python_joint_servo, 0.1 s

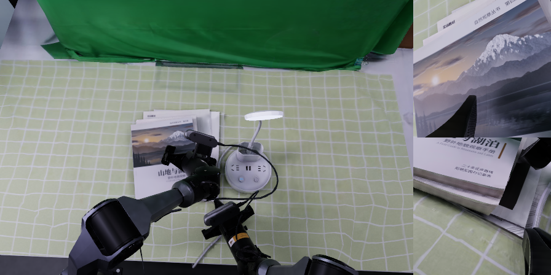R joints 72 109 -29 50 -48 -18, 234 -7 24, 74 40 -54, 52 -85 8, 0. L joints -49 117 -71 52 55 -70, 364 99 42, 54 34 -77, -6 -90 -44, 99. Camera 54 17 949, 38 2 -93, 8 -100 1
right.servo_j([1.251, 1.902, -0.500, 0.880, -0.841, -0.317])
right.gripper.move(0.000)
left.servo_j([-0.848, 2.050, -1.244, 0.900, 0.952, -1.229])
left.gripper.move(0.099)

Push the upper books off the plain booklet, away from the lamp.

left.servo_j([-0.712, 2.005, -1.141, 0.844, 0.994, -1.149])
left.gripper.move(0.100)
